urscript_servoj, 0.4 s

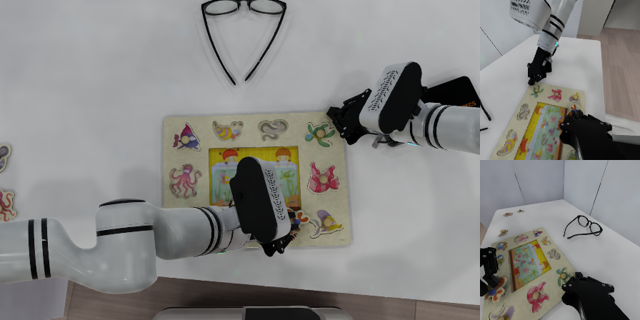R joints 31 105 -105 -46 -96 -48 102, 422 -118 21, 33 57 -75, 87 -50 0, 0. L joints -40 -101 156 94 142 36 -190, 240 -40 51, 14 -56 -82, -97 -25 0, 12. Camera 151 2 852, 23 4 -97, 1 -100 -4
servoj([0.5395, 1.8291, -1.8353, -0.8012, -1.6773, -0.8322, 1.7841]) # right
rq_move(255) # right
servoj([-0.7042, -1.7611, 2.7212, 1.6377, 2.4840, 0.6351, -3.3154]) # left
rq_move(206) # left

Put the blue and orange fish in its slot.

servoj([0.5394, 1.8280, -1.8409, -0.7952, -1.6826, -0.8344, 1.7835]) # right
servoj([-0.3776, -1.4376, 2.6975, 1.8033, 2.4614, 0.4833, -3.1819]) # left
rq_move(255) # left
